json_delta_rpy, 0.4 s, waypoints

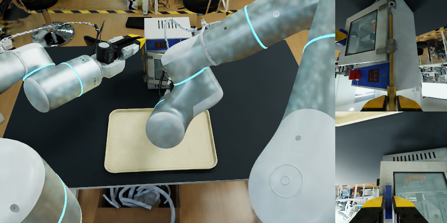R 814 -63 125, 84 -19 -51, 23 97 0, 10. L 855 85 265, 74 -64 -23, 65 76 0, 13. Camera 76 26 857, 62 -3 -79, -4 -100 1

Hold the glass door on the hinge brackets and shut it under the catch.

{"right": {"position": {"x": -0.3, "y": -0.2, "z": 0.2}, "rotation": {"roll": -0.8, "pitch": 0.2, "yaw": -0.2}, "grip": 0.00}, "left": {"position": {"x": 0.1, "y": 0.2, "z": -7.1}, "rotation": {"roll": -0.1, "pitch": 0.7, "yaw": 0.0}, "grip": 0.00}}
